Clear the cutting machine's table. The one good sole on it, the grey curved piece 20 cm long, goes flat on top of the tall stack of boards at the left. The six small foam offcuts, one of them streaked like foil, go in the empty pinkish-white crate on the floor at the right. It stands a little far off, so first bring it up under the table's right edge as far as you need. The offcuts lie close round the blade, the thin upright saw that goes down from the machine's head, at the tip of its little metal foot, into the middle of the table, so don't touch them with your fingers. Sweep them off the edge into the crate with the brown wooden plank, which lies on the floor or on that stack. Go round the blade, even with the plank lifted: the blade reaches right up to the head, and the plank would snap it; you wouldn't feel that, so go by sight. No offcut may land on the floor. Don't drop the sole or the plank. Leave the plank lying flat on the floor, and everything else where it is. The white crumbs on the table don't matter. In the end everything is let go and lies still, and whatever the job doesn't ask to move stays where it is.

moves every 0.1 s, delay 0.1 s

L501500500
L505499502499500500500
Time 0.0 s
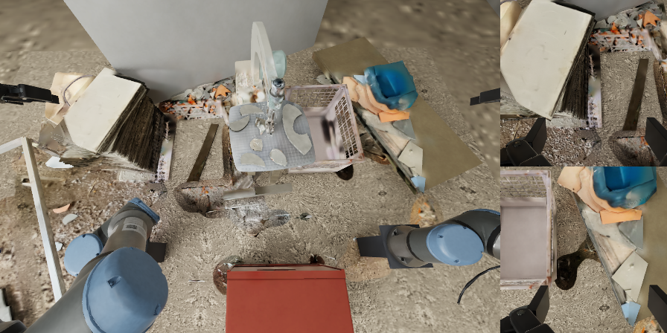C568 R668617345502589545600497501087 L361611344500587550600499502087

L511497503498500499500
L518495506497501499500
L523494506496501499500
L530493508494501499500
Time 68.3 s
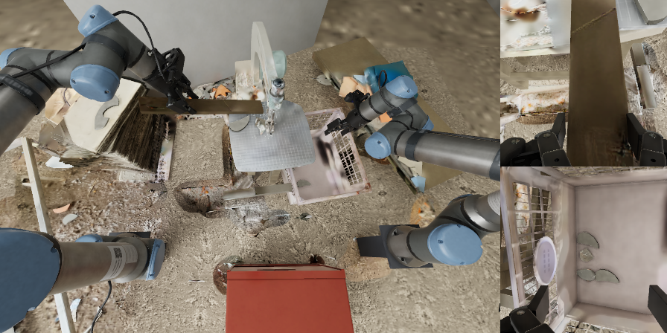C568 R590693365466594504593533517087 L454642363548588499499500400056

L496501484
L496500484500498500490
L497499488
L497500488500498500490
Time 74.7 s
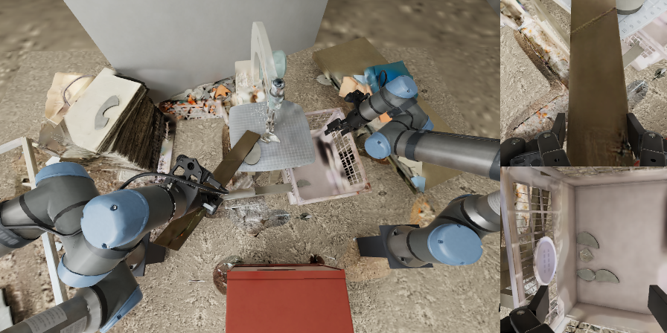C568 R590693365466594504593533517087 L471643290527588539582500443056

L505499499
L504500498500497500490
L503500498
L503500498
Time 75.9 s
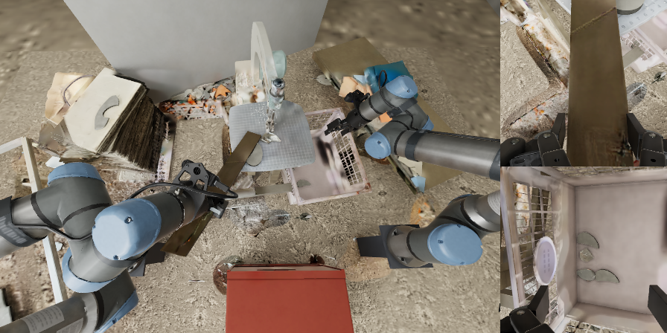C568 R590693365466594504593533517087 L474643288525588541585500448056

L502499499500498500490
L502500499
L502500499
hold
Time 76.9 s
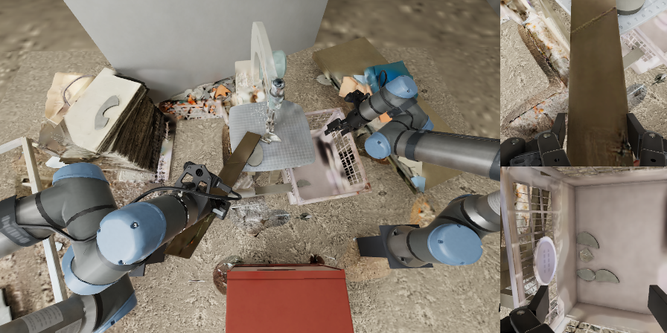C568 R590693365466594504593533517087 L476642286523588542587500451056

L513500493500494500490
L513500494500494500490
L513500494500494500490
L514500493500493500490
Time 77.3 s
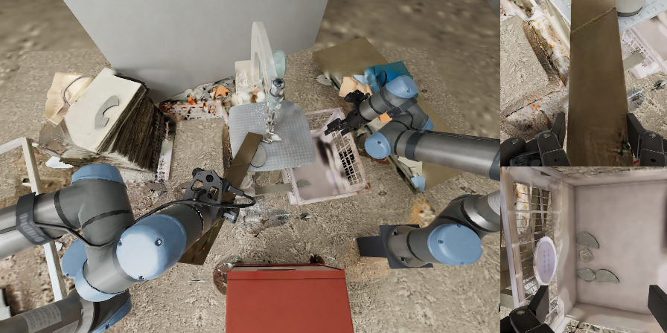C568 R590693365466594504593533517087 L480642284520588544591500458056

L513500494500494500490
L514500494500494500490
L514500495500494500490
L515501494500493500490
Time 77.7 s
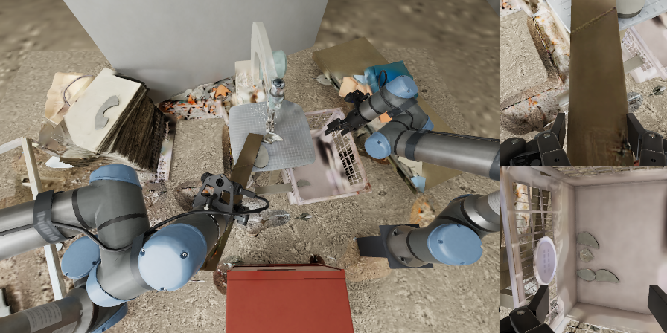C568 R590693365466594504593533517087 L485642281516588545594500466056

L513501495500494500490
L514501495500494500490
L514500495500494500490
L516500495500493500490
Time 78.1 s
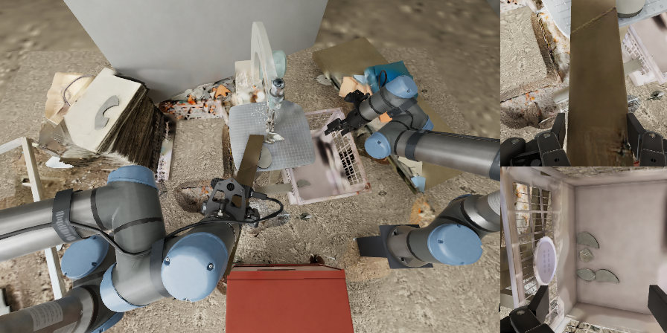C568 R590693365466594504593533517087 L490642279513588546596500473056

L513500496500494500490
L514500497500494500490
L514500497500494500490
L516500496500493500490
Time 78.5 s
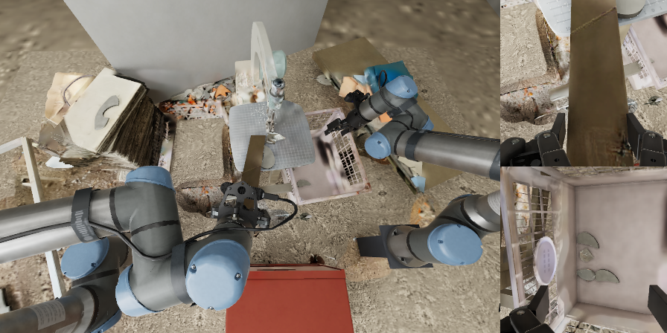C568 R590693365466594504593533517087 L496642278509588547598500481056

L514501496500494500490
L514501497500494500490
L515501498500495500490
L516500497500494501490
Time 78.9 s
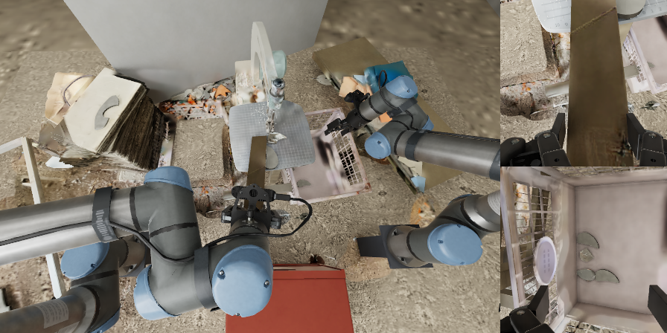C568 R590693365466594504593533517087 L501642277506588548599500488056

L514500497500495501490
L514500498500494500490
L515501499500495500490
L517500499500494500490
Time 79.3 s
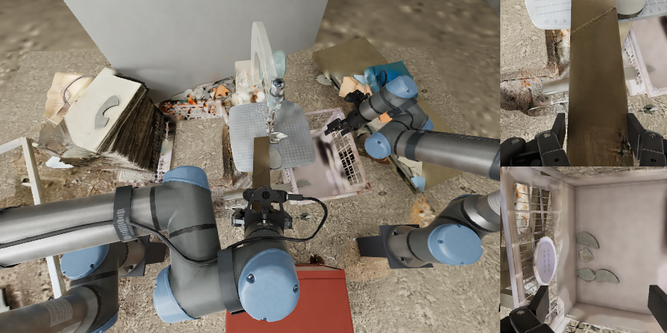C568 R590693365466594504593533517087 L506642276502588548600500495056

L514501499500495500490
L514500499500494500490
L514501500500495500490
L517500500500494500490
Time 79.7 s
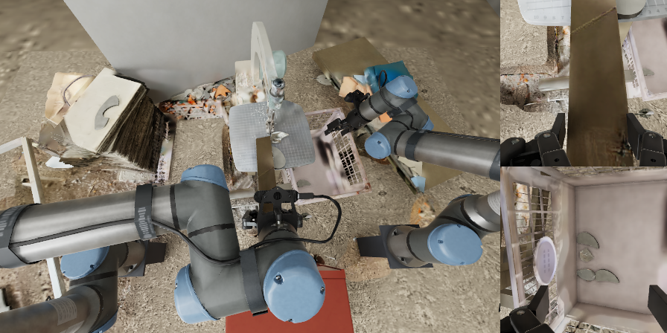C568 R590693365466594504593533517087 L512642275499588548600500502056

L514501500500495500490
L515500500500495500490
L514501501500495501490
L516501502500495500490
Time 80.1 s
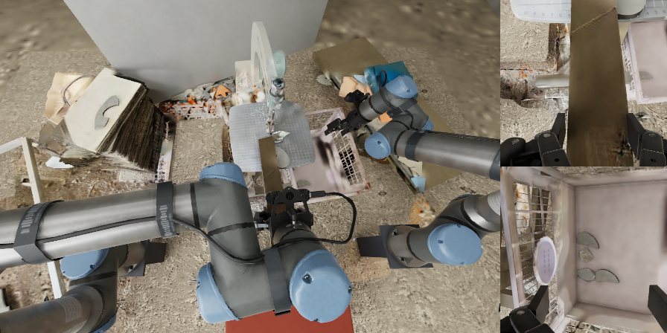C568 R590693365466594504593533517087 L517642275496588548600500509056

L514501502500495500490
L515500502500496500490
L515500502500495501490
L516501503500495501490
